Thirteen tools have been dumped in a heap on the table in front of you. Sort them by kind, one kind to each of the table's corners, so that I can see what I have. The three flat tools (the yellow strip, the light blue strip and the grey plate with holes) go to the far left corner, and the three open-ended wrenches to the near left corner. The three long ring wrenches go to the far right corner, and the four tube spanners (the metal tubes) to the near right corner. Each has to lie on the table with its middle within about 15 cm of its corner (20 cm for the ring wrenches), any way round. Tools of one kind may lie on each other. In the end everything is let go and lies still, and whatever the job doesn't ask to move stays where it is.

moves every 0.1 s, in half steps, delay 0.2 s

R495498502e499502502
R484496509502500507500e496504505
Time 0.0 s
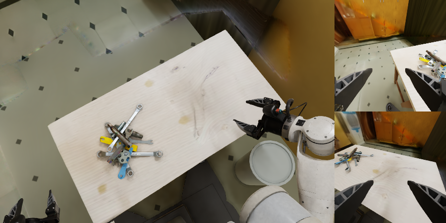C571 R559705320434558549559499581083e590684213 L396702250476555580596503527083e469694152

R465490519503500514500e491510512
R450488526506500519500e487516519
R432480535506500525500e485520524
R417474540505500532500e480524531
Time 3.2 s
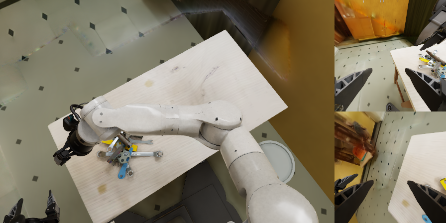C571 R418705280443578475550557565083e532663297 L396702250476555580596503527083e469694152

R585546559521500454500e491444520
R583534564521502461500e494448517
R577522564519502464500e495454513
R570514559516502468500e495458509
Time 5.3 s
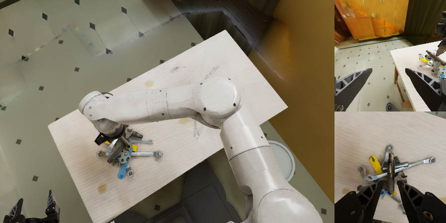C571 R452725303500600500569500573034e527641303 L396702250476555580596503527083e469694152

R501514498
R503506499
hold
hold
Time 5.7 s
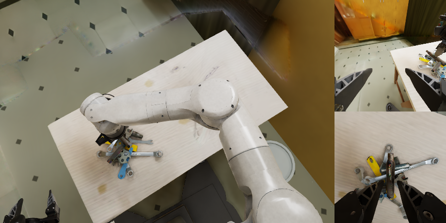C571 R452728303500600500569500572034e527643303 L396702250476555580596503527083e469694152

R501506498
R501508498
R500510500
R500508500
R501508498
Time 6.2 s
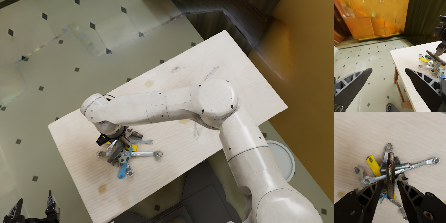C571 R452729303500600500569500573034e527643303 L396702250476555580596503527083e469694152

R501510498
R500510500
R502510501
R500508500e494494500
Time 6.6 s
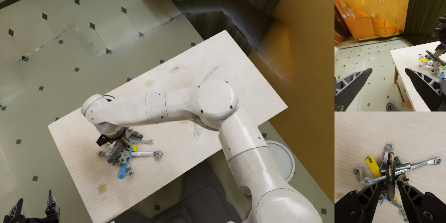C571 R452730303500600500569500573034e526644303 L396702250476555580596503527083e469694152

R501510498e494494500
R501506504
R501506504
R499504502
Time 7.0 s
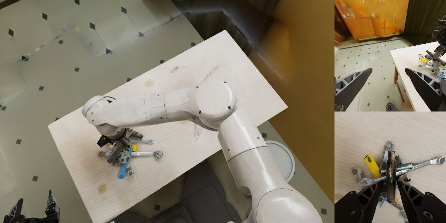C571 R452732302500600500569500573034e526643302 L396702250476555580596503527083e469694152

R500504500500500500465
R500502500500500500465
R501502498498500499480
R501502498500500500480
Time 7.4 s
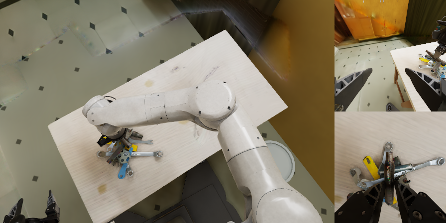C571 R452732303500600501569500572021e526644302 L396702250476555580596503527083e469694152

R500502500500500500480
hold
hold
hold
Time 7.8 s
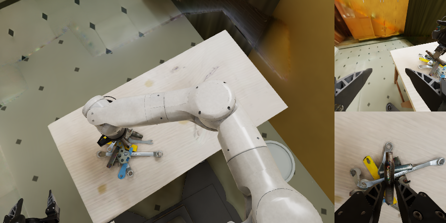C571 R452733303500600501569500572021e526644302 L396702250476555580596503527083e469694152

hold
hold
hold
R501478498
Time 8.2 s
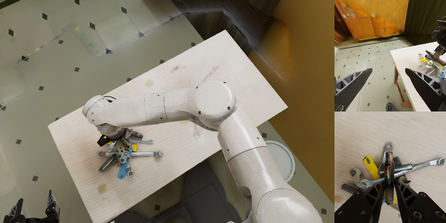C571 R452733303500600500569500572021e526643302 L396702250476555580596503527083e469694152

R501456498
R525432513502498501490
R553422524502496501490
R592450534501496498490
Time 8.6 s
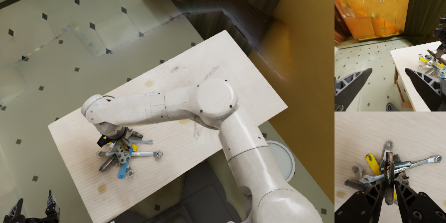C571 R453730302501600499569500573021e526642303 L396702250476555580596503527083e469694152

R613482535500494500490
R627500538499494497490
R628500534499492497490e613474501
R626500535499492497490e610474491
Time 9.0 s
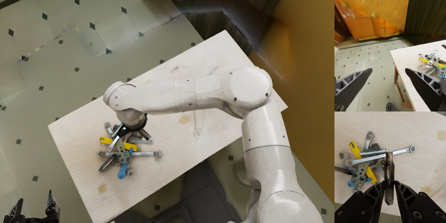C571 R471721308502600499567499574021e544636308 L396702250476555580596503527083e469694152

R629498536499494497490
R627500538499494497490
R626502535499494497490
R624502533499494497490
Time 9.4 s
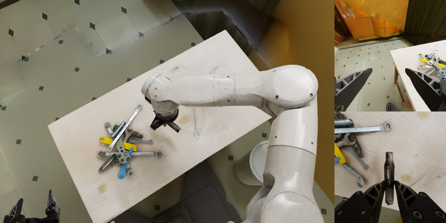C571 R501722316505600497562499578021e568631306 L396702250476555580596503527083e469694152

R632496542499494496490
R635496545499494496490
R635498545501496496490
R631498543501496496490
